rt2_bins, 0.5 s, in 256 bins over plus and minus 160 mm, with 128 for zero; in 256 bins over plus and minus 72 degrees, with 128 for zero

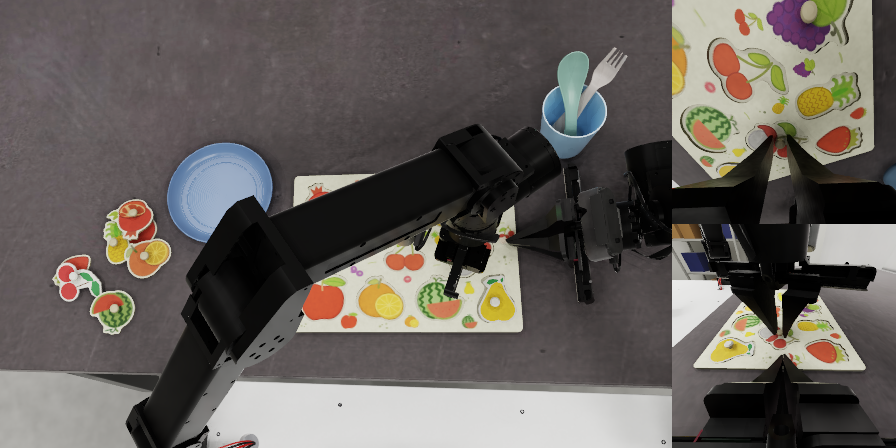R 266 -110 13, -3 93 -37, 100 3 0, 0. L 259 -51 18, 2 -1 -100, 95 -31 2, 17. Camera -3 1 842, 33 14 -93, 4 -99 -13

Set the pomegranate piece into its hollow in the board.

0 128 128 128 128 128 128 255 129 139 157 128 129 129 189
